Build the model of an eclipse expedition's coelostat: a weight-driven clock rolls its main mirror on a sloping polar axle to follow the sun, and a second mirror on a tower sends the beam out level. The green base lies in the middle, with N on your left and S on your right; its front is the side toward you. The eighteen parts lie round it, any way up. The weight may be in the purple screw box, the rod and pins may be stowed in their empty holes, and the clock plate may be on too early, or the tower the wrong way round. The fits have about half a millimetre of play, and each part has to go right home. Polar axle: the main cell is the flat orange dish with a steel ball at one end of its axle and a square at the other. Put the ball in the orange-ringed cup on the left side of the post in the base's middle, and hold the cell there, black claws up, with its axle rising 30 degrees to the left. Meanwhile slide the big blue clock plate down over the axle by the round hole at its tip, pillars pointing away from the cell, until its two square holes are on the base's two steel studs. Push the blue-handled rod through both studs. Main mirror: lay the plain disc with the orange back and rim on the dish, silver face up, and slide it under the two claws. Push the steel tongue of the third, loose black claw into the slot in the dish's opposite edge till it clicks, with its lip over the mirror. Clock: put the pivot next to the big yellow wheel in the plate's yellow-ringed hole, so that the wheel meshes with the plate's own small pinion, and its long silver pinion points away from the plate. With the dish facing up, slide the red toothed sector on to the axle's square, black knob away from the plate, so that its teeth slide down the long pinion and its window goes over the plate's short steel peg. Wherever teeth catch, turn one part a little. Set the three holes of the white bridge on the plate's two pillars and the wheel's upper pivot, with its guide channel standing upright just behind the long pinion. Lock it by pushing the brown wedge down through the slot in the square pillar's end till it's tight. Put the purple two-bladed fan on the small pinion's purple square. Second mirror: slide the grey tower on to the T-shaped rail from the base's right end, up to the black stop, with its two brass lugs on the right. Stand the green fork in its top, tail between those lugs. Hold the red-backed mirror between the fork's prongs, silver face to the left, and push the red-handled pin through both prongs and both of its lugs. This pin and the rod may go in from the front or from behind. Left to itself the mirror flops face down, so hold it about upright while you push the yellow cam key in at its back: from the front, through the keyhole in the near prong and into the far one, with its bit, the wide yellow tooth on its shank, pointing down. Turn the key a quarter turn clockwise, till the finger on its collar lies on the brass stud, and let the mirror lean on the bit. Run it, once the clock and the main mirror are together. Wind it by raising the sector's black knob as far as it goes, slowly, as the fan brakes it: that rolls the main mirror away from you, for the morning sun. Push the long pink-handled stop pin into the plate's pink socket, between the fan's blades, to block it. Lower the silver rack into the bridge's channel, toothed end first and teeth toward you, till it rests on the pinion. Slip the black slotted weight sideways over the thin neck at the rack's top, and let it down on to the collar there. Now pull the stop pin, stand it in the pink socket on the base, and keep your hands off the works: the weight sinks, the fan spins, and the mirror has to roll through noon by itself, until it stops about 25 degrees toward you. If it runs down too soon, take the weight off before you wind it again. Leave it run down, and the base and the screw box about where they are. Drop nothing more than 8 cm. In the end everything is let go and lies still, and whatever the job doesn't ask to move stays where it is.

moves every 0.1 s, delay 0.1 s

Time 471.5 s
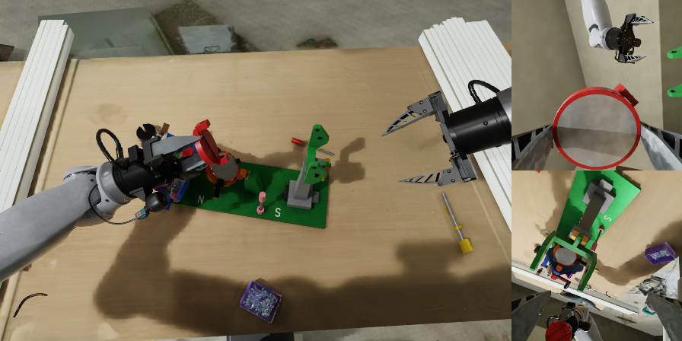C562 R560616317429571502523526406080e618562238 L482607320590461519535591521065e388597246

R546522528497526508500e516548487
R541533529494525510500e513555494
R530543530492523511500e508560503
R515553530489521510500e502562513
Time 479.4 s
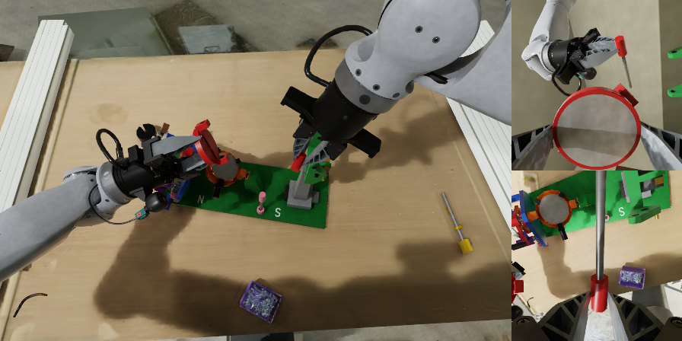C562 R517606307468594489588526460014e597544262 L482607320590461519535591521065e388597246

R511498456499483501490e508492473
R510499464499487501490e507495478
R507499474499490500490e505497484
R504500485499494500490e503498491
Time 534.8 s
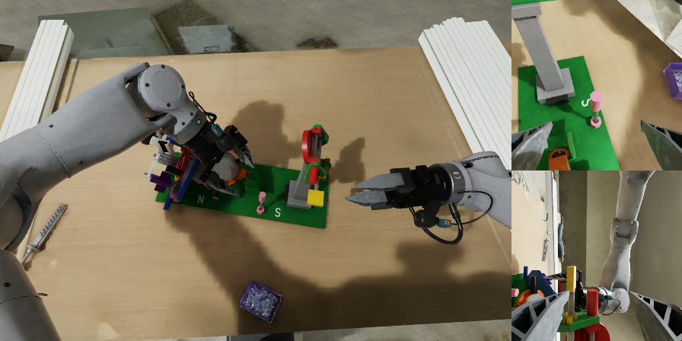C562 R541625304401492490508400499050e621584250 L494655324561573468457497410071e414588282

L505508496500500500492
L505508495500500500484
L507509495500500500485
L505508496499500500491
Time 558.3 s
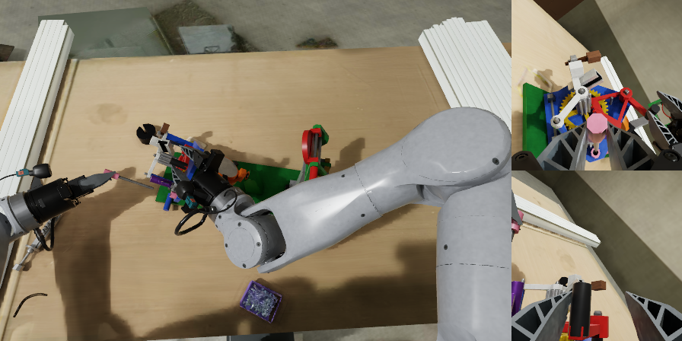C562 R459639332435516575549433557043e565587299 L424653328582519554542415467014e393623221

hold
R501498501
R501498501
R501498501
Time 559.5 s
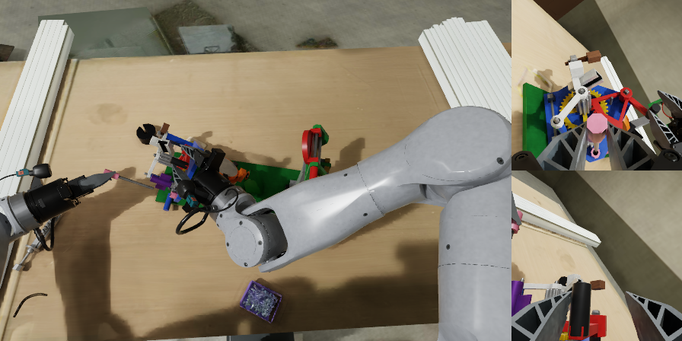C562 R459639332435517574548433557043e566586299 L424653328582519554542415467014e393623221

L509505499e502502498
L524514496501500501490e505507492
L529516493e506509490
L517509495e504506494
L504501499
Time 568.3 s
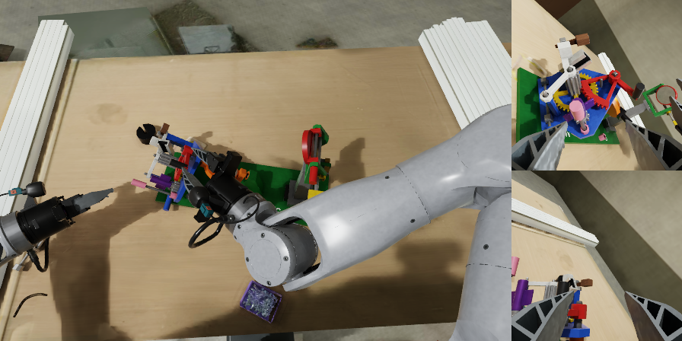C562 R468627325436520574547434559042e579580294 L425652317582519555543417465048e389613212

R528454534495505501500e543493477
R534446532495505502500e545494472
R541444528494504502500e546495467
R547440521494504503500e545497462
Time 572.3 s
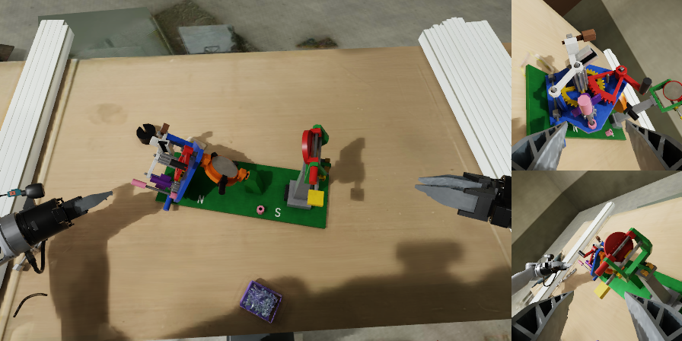C562 R560605300417535544555562555042e615581194 L423655316580526554549420466048e389612211

L458534482496500529500e498486488
L447533479495501533500e498483488
L439531477494501536500e498482489
L433522478494502536500e498481490
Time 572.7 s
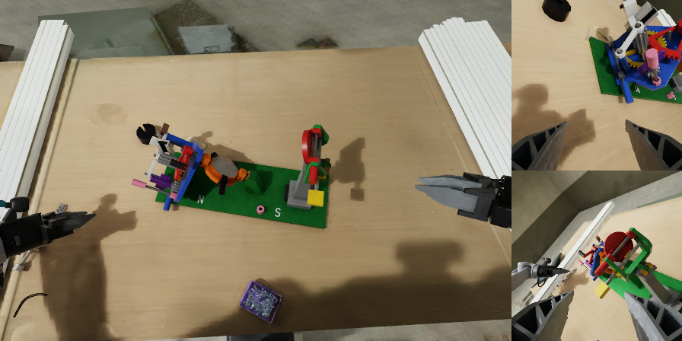C562 R560605300417535544555563555042e615581194 L404669308561561551579447470048e389607206

L431514479494503535500e498481492
L434506483495503532500e498482494
L443499486496503527500e499485495
L456496490497502521500e499488497
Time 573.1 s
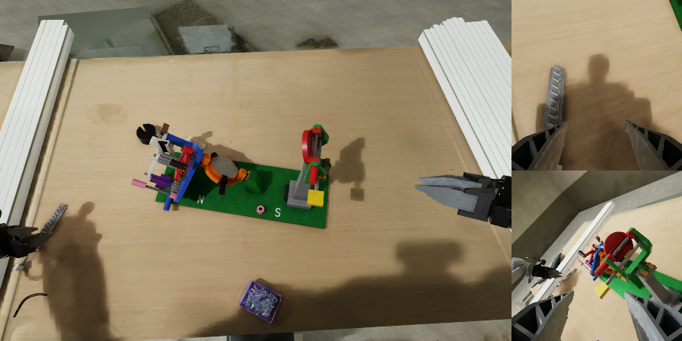C562 R560605300417535544555563555042e615581194 L377674301526586544594487469048e388600203

L474495495499501513500e500492498
L491498498499501505500e500496499
L498500500
hold
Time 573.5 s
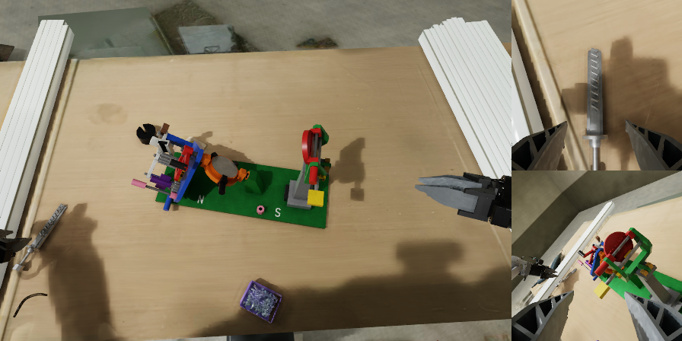C562 R560605300417535544555563555042e615581194 L368673299513590542595501467048e388597203

hold
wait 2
L500506502
L501511505
L502513506
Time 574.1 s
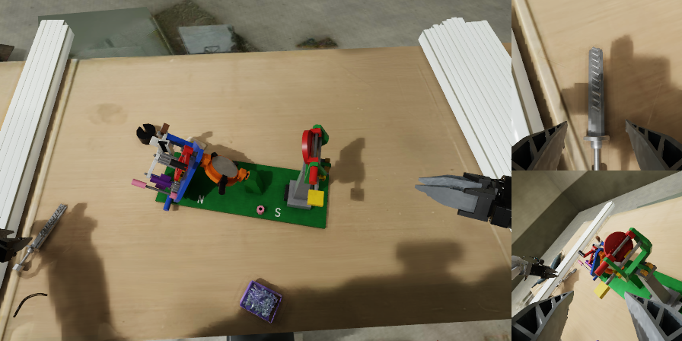C562 R560605300417535544555563555042e615581194 L367675299513590541595501467048e388597204

L502513506
L502513506500500500496
L502513507
L502513507
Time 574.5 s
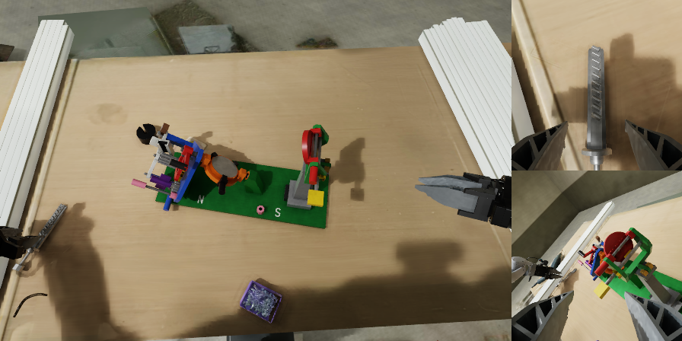C562 R560605300417535544555563555042e615581194 L368680302513590541595501468047e387597207

L502511506
L502511505
L502512506
L501509504
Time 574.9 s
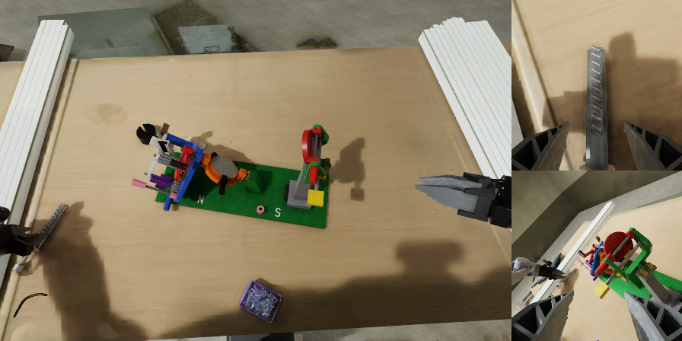C562 R560605300417535544555563555042e615581194 L369685304513590541595501468045e386596211

L501509504
L501510505
L501508503
L500503501500500501460
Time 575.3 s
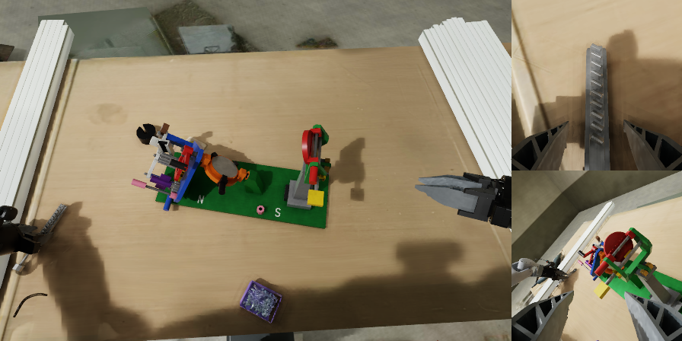C562 R560605300417535544555563555042e615581194 L370688306513590541595501468045e385595214

L500501501501500501460
L501500501501500500469
L500500500500500500481
L500500500500500500481
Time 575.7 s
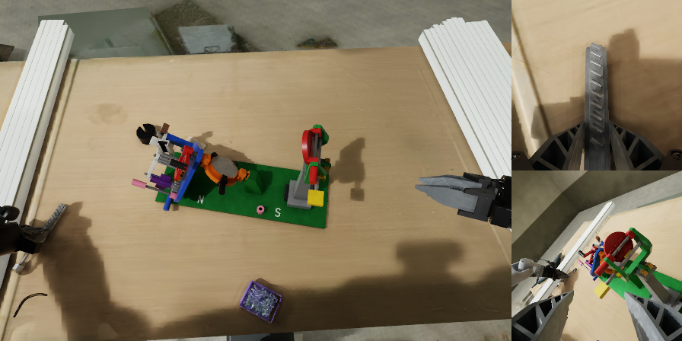C562 R560605300417535544555563555042e615581194 L369689306512590542595502467020e385595214

L501500500500500500481
L501489500
L500478500
L500470504
L500469503
L500480503
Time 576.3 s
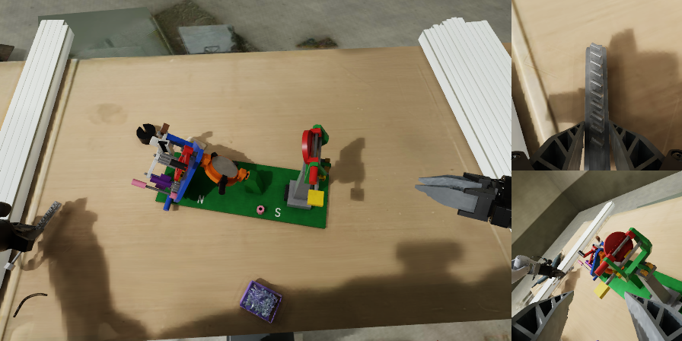C562 R560605300417535544555563555042e615581194 L370681306512591540594502467020e386596211

L500492503
hold
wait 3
L503500505500503502490e499500503
L512500517500510507490e497498513
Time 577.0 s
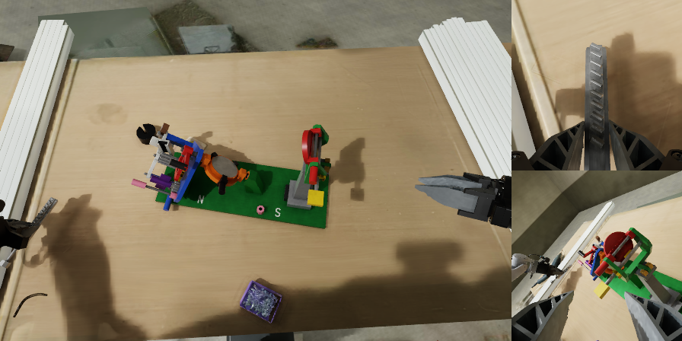C562 R560605300417535544555563555042e615581194 L370678306512590541594503467020e386596211

L525498533500521514490e495493527
L535491547501531522490e494486538
L537482555503537529490e496478544
L536472557505540534490e500469545
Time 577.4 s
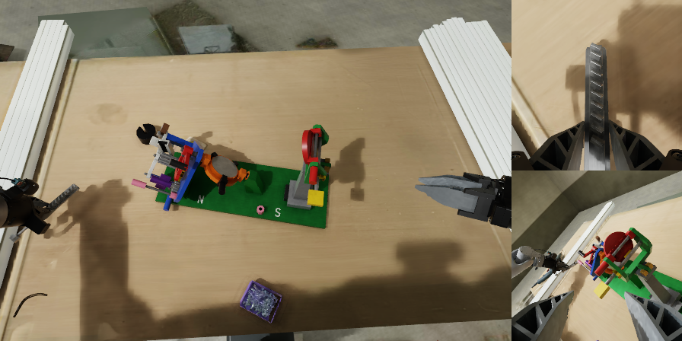C562 R560605300417535544555563555042e615581194 L378676320501592540576525440020e385592221

L533463553505541538490e504460543
L523448550507543543490e509447538
L517437544508539541490e513442528
L508445527506531536490e516447516
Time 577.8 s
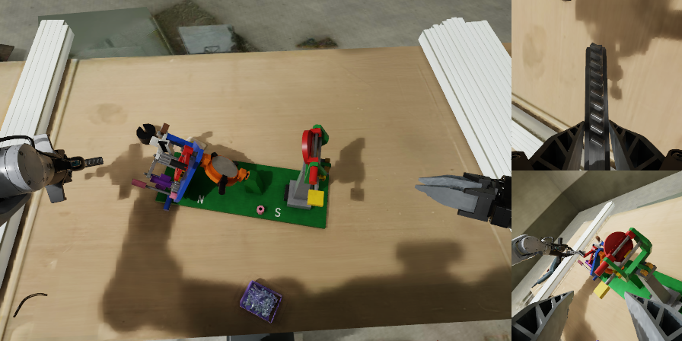C562 R560605300417535544555563555042e615581194 L389660340479582553510556418020e386577236

L504452516504525531490e516454507
L500463508502518524490e514465502
L499477503501511515490e510478500
L499491500500504506490e504490500
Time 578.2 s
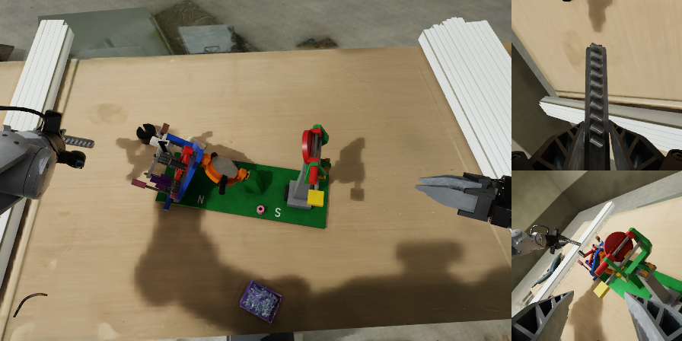C562 R560605300417535544555563555042e615581194 L390643347469568566462555426020e392561239

hold
hold
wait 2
L503496503500503503490e503496503
L513485511502511511490e510485508
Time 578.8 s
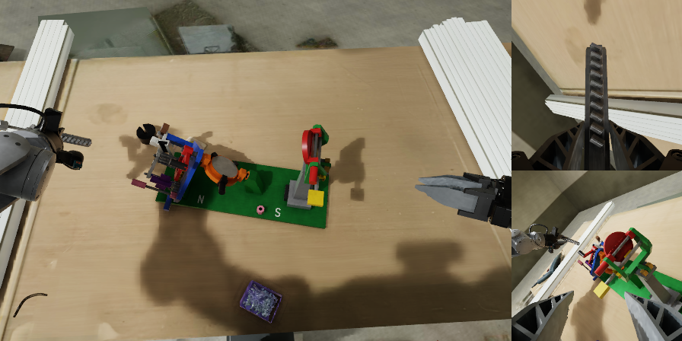C562 R560605300417535544555563555042e615581194 L390641347468567567458553427020e393557240

L530473520505521521490e520472515
L551468523506530528490e531463522
L571473519504538531490e541459525
L585484510502542531490e548460526
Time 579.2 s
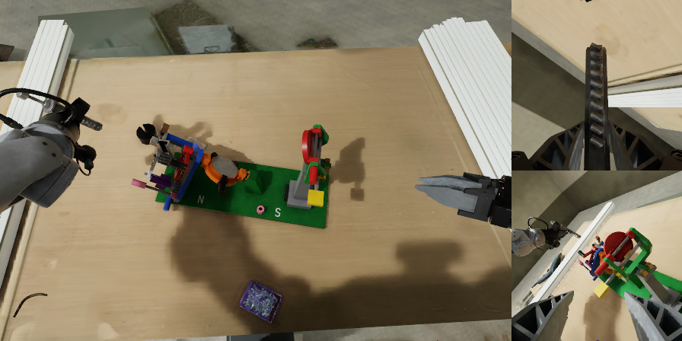C562 R560605300417535544555563555042e615581194 L406630355475552582422539452020e402547246

L589498497499542528490e551466525
L583511485497538524490e549473521
L564516480496530518490e541482516
L538515483496519511490e526490510
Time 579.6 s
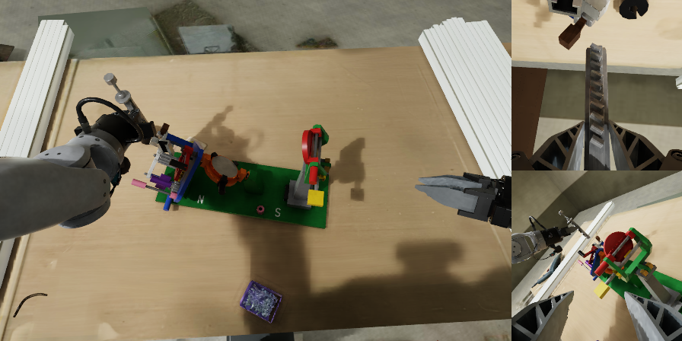C562 R560605300417535544555563555042e615581194 L440629354506548588400505504020e420535254

L514507492498507505490e511496504
L502502498
hold
hold
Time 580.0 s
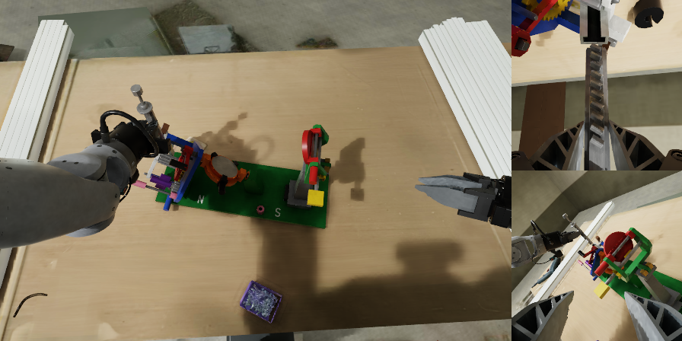C562 R560605300417535544555563555042e615581194 L446632350512551585401499515020e425532256

hold
L501501500501501499490
L500502499
L498504498501500500490
L498504499
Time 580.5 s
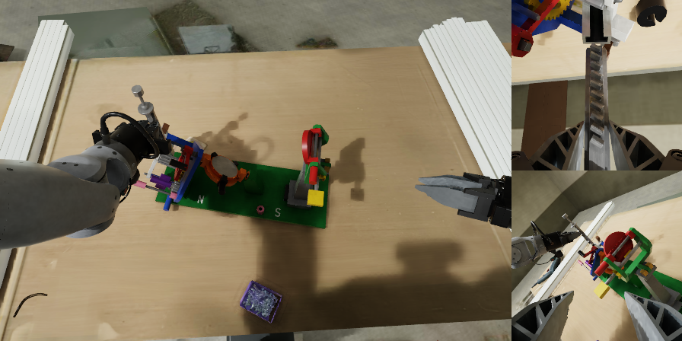C562 R560605300417535544555563555042e615581194 L447632350514550586401499516020e425533257

L499503499
hold
hold
hold
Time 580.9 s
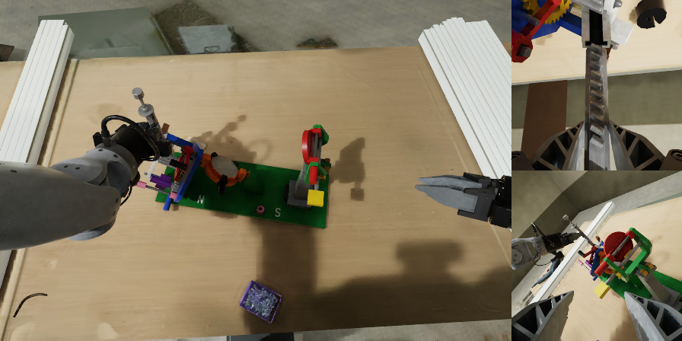C562 R560605300417535544555563555042e615581194 L447633350513549586401499516020e425533257

L499500500
L498500501
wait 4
L500502500
L500503500
L500503500
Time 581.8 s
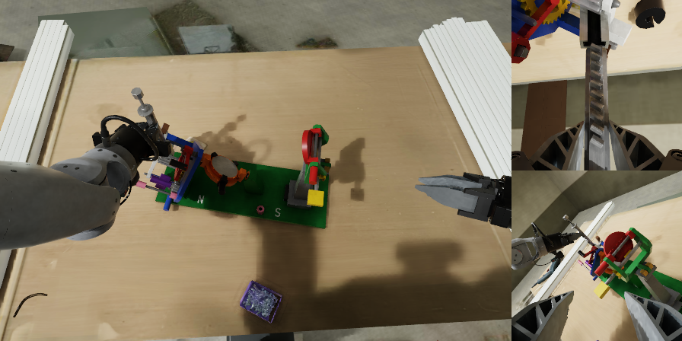C562 R560605300417535544555563555042e615581194 L446633350513550586401499516020e425534258

L500502500
L500503500
L500503500
L500503500
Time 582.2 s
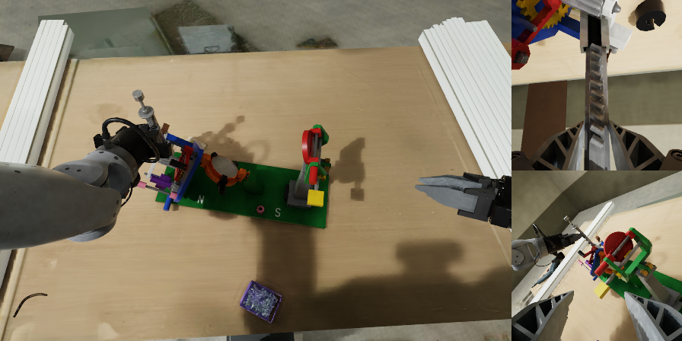C562 R560605300417535544555563555042e615581194 L446634350513550586401499516020e425534259

L500503501
L500504501
L500504500
L500504500
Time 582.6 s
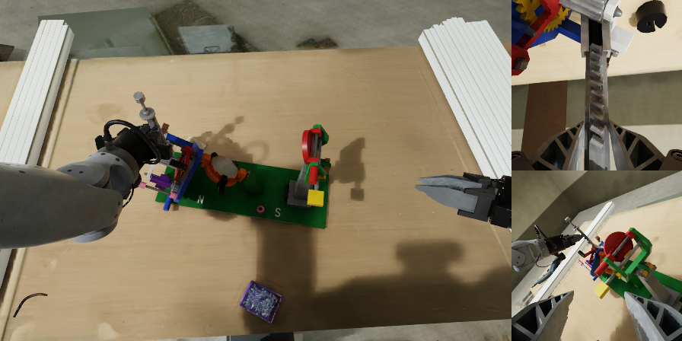C562 R560605300417535544555563555042e615581194 L446636350514549586401499516020e425535260

L500504500
L500503500
L500503500
L500503500
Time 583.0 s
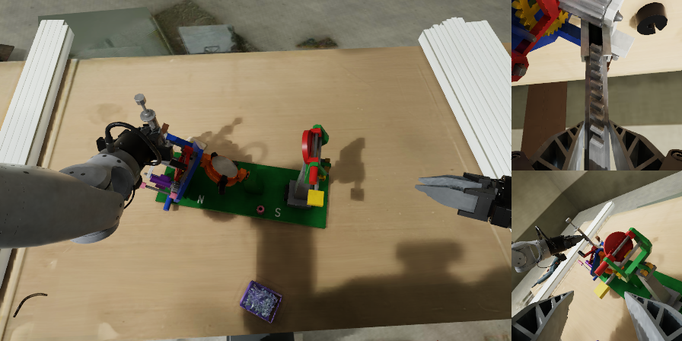C562 R560605300417535544555563555042e615581194 L446637350513549586401499516020e425536261

L500504500
L500504500
L500504500
L500504500
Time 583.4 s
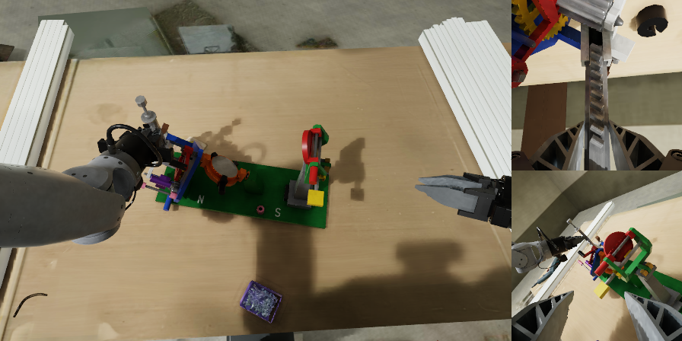C562 R560605300417535544555563555042e615581194 L446638350513549586401499516020e425537262

L500504500
L500504500
L500504500
L500504500e495505502
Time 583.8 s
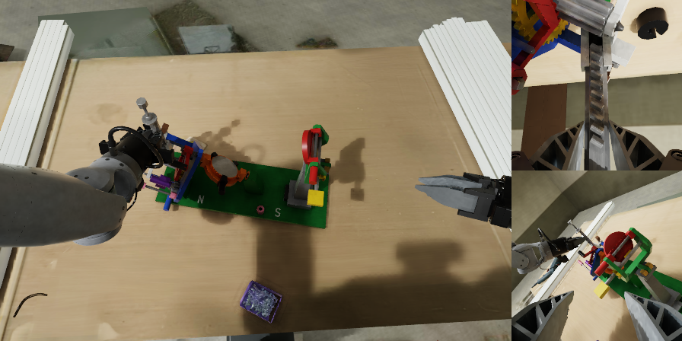C562 R560605300417535544555563555042e615581194 L446640350513549586401499516020e425538264

L500504500e494505502
L499504500
L500504500
L500504500
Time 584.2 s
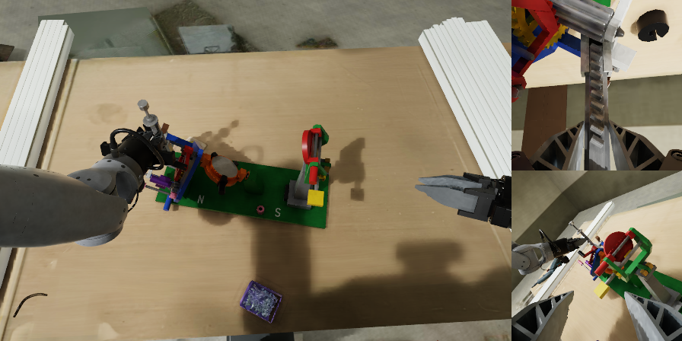C562 R560605300417535544555563555042e615581194 L446641350514549586401499516020e424539264

L500504500
L500504500
L500504500
L500504500
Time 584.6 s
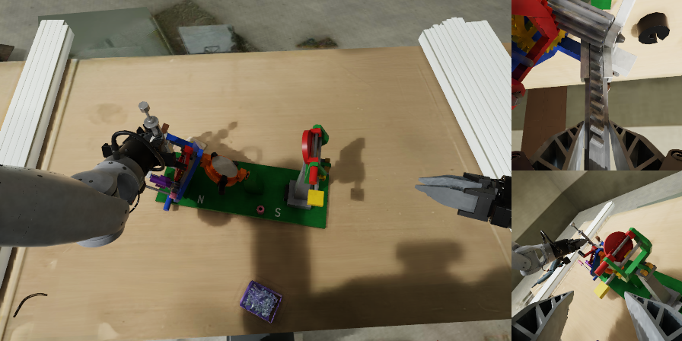C562 R560605300417535544555563555042e615581194 L446643350513549586401499516020e423540265

L500504500e493506501
L500504500e492506501
L499503500
hold
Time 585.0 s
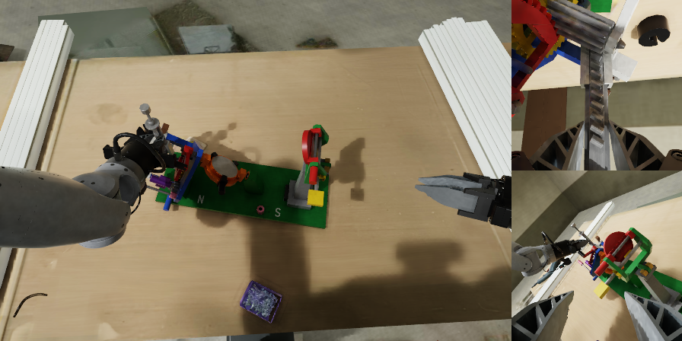C562 R560606300417535544555563555042e615581194 L446644350513549586401498516020e422541266

hold
hold
hold
hold
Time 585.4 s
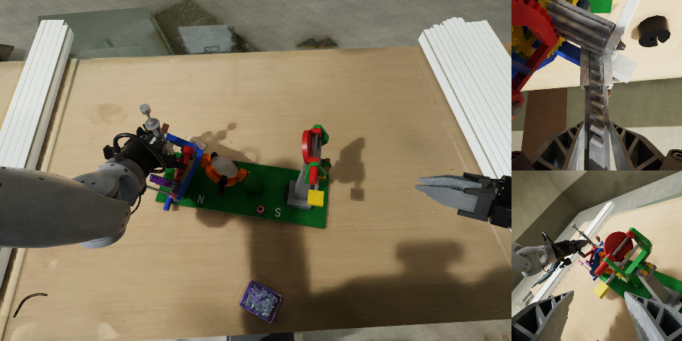C562 R560606300417535544555563555042e615581194 L446644350514549586401499516020e422542266

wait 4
L500500500500500500515
L500500500500500500515
L499497495500500500512
L499494490
L499492489
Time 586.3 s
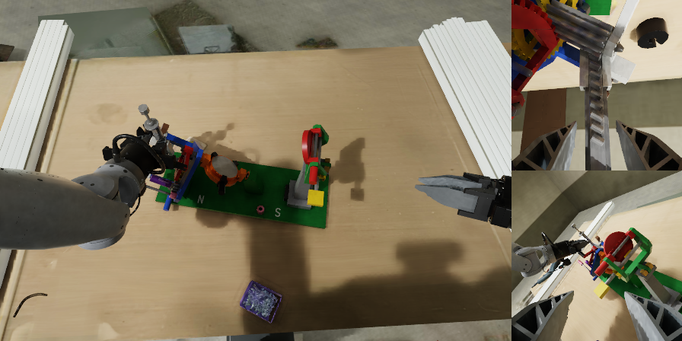C562 R560606300417535544555563555042e615581194 L446644349513550586401499516033e421541265

L499493490
L499494491e493496489
L499494492e493497489
L499495492
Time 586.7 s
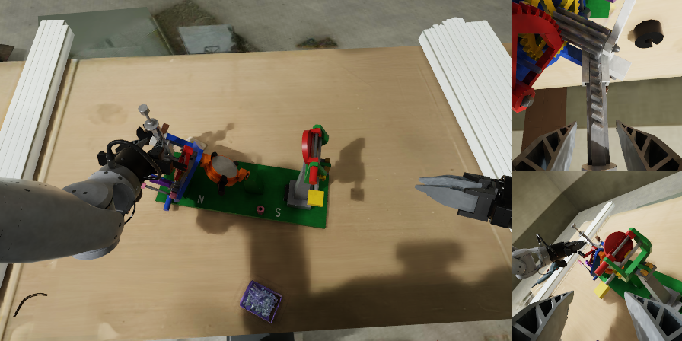C562 R560606300417535544555563555042e615581194 L445642345513549586401498516033e420539262

L499495493
L499496494
L500496494
L501497495
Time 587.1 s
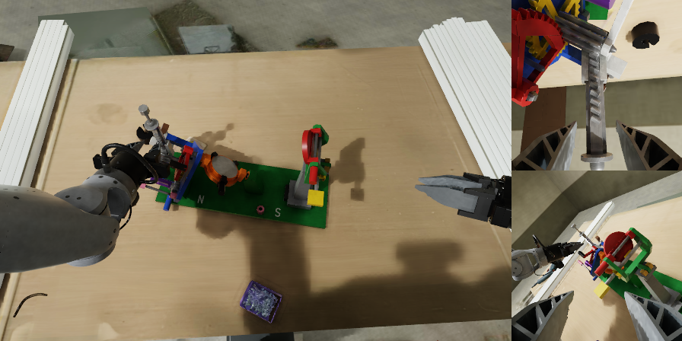C562 R560606300417535544555563555042e615581194 L445640342513550586401499516033e419538259

L501496496
L500496496e495499493
L500497496e494500493
L499498496
